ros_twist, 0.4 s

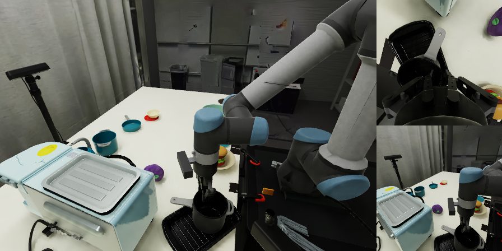R 353 220 83, 0 0 -100, 49 -87 0, 31. Camera 298 660 608, 21 -83 -51, -97 -24 0

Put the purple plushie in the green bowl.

twist: {linear: {x: -0.001, y: 0.000, z: 0.089}, angular: {x: 0.00, y: 0.00, z: 0.00}}
gripper: {position: 0.036}
